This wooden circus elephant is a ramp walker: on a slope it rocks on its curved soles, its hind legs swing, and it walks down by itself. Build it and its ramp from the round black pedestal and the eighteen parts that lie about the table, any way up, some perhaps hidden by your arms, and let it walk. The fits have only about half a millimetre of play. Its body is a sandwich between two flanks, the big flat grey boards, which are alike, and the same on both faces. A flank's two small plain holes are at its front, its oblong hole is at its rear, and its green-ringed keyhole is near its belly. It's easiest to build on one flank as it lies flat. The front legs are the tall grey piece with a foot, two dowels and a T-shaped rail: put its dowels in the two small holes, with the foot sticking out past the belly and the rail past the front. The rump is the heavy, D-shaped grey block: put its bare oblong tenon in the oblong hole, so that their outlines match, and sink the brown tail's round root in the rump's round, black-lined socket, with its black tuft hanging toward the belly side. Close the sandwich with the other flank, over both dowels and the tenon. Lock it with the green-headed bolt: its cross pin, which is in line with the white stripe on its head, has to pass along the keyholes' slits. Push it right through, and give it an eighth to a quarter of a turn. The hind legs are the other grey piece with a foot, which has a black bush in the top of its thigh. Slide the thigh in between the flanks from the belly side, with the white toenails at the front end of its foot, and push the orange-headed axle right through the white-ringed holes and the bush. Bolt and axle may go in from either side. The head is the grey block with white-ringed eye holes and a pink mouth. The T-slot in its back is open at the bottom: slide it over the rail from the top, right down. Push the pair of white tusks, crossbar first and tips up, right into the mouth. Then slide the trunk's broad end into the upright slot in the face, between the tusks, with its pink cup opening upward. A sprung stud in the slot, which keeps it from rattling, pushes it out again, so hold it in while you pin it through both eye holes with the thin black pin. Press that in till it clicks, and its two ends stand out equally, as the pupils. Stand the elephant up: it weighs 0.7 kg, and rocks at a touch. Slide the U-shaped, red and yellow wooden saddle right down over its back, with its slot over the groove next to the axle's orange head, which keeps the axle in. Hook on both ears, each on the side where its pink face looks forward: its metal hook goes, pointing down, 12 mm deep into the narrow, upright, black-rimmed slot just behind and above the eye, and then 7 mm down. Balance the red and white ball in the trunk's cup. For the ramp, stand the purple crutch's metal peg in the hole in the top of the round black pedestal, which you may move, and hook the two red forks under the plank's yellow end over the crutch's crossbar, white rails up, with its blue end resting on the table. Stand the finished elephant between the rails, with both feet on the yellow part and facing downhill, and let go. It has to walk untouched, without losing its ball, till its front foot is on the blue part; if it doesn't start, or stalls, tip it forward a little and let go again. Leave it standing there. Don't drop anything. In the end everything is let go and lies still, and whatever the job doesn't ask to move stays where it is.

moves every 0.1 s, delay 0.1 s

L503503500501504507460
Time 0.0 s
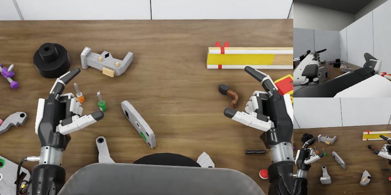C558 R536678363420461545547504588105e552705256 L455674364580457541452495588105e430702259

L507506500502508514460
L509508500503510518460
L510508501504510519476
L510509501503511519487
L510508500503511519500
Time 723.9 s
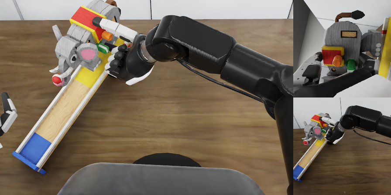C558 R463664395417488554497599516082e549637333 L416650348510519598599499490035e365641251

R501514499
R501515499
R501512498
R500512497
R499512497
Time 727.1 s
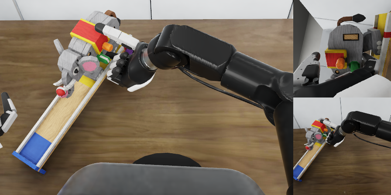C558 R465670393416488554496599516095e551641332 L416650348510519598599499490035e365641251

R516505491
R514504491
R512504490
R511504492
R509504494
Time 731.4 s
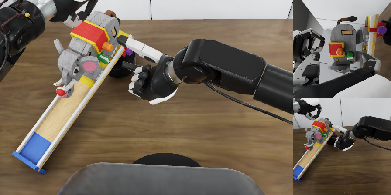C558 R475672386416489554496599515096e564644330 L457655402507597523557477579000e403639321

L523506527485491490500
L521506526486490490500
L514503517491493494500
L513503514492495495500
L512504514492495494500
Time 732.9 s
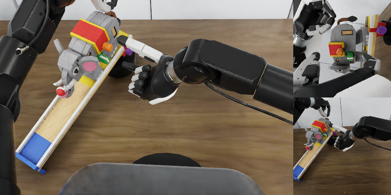C558 R475672386416489554496599515096e564644330 L468664414523597497539493592000e425635332

L497500500
L498499500
L498499500
hold
hold
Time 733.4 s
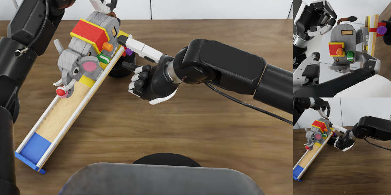C558 R475672386416489554496599515096e564644330 L468665413524597497538493592000e424636332

hold
hold
L497502497499499499500
L494504494
L492501490
L492497488
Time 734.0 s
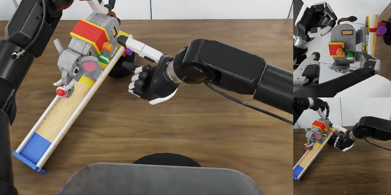C558 R475672386416489554496599515096e564644330 L466665412524597497537494593000e422637331

L493493488
L493493488
L503479506
L514464525
L517454525
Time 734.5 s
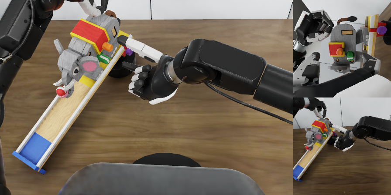C558 R475672386416489554496599515096e564644330 L463661411525597496536495593000e419635330

L518453515
L510471506
L504489502
hold
L502502499
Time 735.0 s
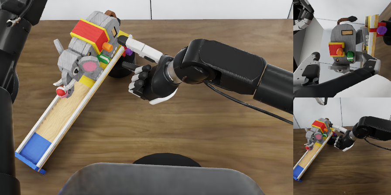C558 R475672386416489554496599515096e564644330 L468646416525597498536493593000e428623334

L502501499
L502501499
L502501499
hold
hold
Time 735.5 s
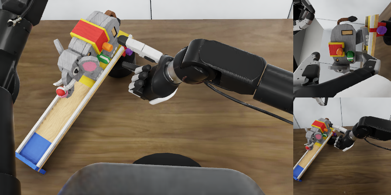C558 R475672386416489554496599515096e564644330 L468647416525597497537494593000e428624334

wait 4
L499515499
L499529499
L497540499
L495542499500499501500
L495530500
L494521497
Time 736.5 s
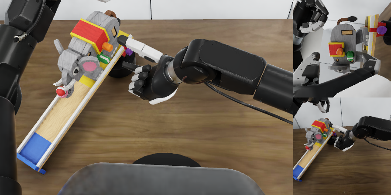C558 R475672386416489554496599515096e564644330 L468661415524597496538494592000e426631333

L492516495
L493511496
L490508495
L491503494
L493501496
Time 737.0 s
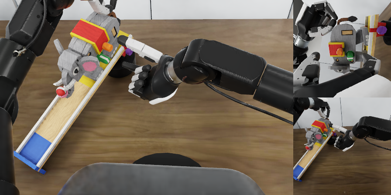C558 R475672386416489554496599515096e564644330 L467665412525597497538494592000e423636331

L493500496
L492499495
L492499495
L491498494
L490496493
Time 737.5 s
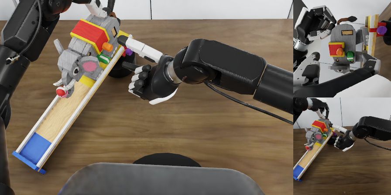C558 R475672386416489554496599515096e564644330 L466664410524597497539493592000e420638330

L491498495
L493500499
L495501500
L496501501
L496501501
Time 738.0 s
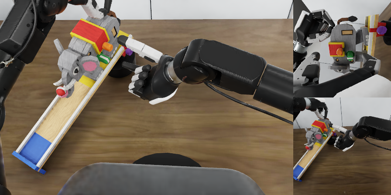C558 R475672386416489554496599515096e564644330 L464663408524597497538493592000e417638329

L497501500
L497501500
L497501500
L498501500
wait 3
L503499507
L506498514
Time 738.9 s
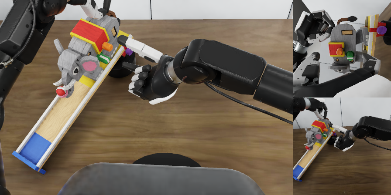C558 R475672386416489554496599515096e564644330 L464663409524597497537493593000e417638329

L508502515
L510506511
L505505503
L500505498
L498502495
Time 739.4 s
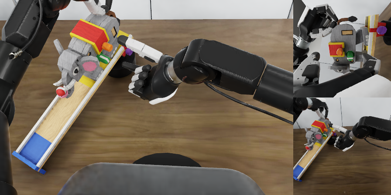C558 R475672386416489554496599515096e564644330 L465665413525597497536494593000e421637331

L499502493
L497501491
L495500491
L495500492
L495500492
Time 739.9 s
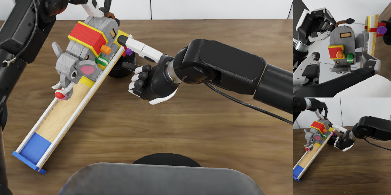C558 R475672386416489554496599515096e564644330 L464664410525597498538492592000e418638329

L495501492
L495501492
L495500493
L497501495e500505499
L499501497e502505500
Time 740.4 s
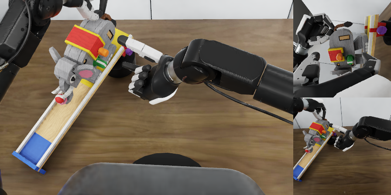C558 R475672386416489554496599515096e564644330 L461663407524597498537493593000e415639328

L501502499
L503502499
L503502499
L503501499
L502501499
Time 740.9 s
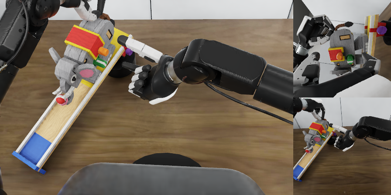C558 R475672386416489554496599515097e564644330 L461663407525597498537493593000e415640328

hold
hold
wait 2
L498498497
L496496493
L505479509
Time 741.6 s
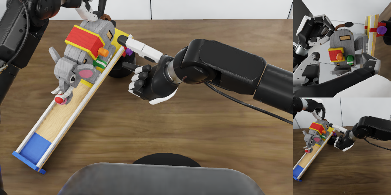C558 R475672386416489554496599515097e564644330 L461663406524597497538493592000e417638329

L513463527
L514452528
L516448518
L509465509
L504482504
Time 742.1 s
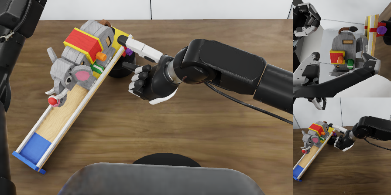C558 R475672386416489554496599515097e564644330 L465648413523597497537494593000e423628333

L502494501
L501496501
L501495502
L501495502
L501496501
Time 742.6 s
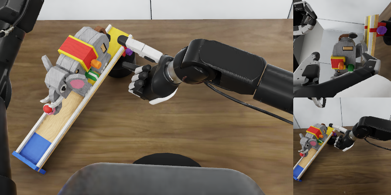C558 R475672386416489554496599515097e564644330 L465648413523597496537495593000e424626333

L501497501
L501498501
L501498501
hold
hold
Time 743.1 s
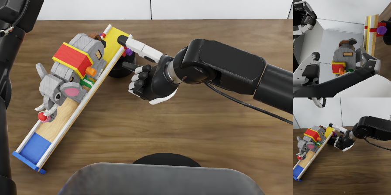C558 R475672386416489554496599515097e564644330 L465648413524597497537494593000e424626333

hold
hold
hold
hold
hold
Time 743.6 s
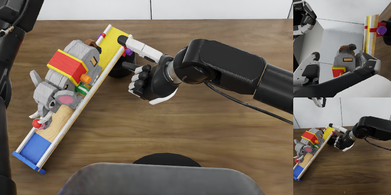C558 R475672386416489554496599515097e564644330 L465648413524597497537494593000e424626333

hold
hold
hold
hold
hold
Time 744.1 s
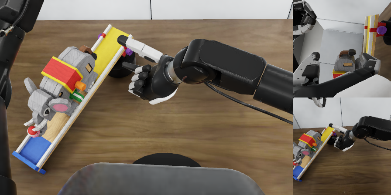C558 R475672386416489554496599515097e564644330 L465648413524597497537494593000e424626333

hold
hold
hold
hold
hold
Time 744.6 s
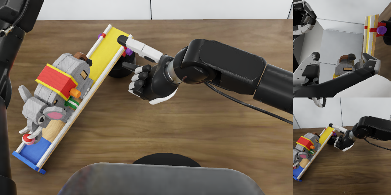C558 R475672386416489554496599515097e564644330 L465648413524597497537494593000e424626333

hold
hold
hold
hold
hold
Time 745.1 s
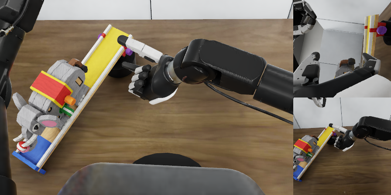C558 R475672386416489554496599515097e564644330 L465648413524597497537494593000e424626333

hold
hold
hold
hold
hold
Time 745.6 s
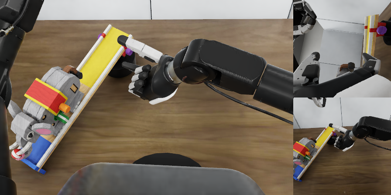C558 R475672386416489554496599515097e564644330 L465648413524597497537494593000e424626333

hold
hold
hold
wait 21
L500500500500500500540
L500500500500500500540
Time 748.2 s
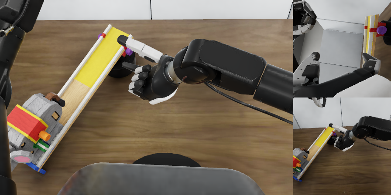C558 R475672386416489554496599515097e564644330 L465648413524597497537494593010e424626333

L500500500500500500540
L500500500500500500540
L500500500500500500540
L500500500500500500531
L500500500500500500517
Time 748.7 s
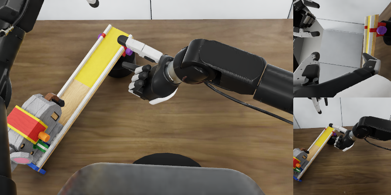C558 R475672386416489554496599515097e564644330 L465648413524597497537494593077e424626333

L500500500500500500508
hold
hold
hold
hold
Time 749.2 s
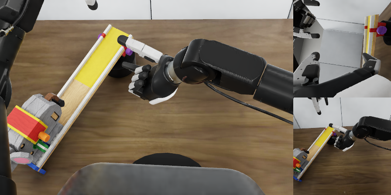C558 R475672386416489554496599515097e564644330 L465648413524597497537494593082e424626333

hold
hold
hold
hold
hold
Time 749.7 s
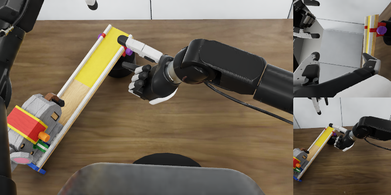C558 R475672386416489554496599515097e564644330 L465648413524597497537494593082e424626333

hold
hold
hold
hold
hold
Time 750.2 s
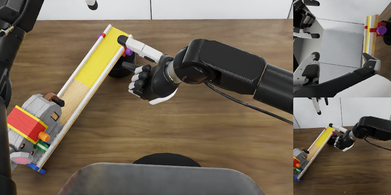C558 R475672386416489554496599515097e564644330 L465648413524597497537494593082e424626333

done
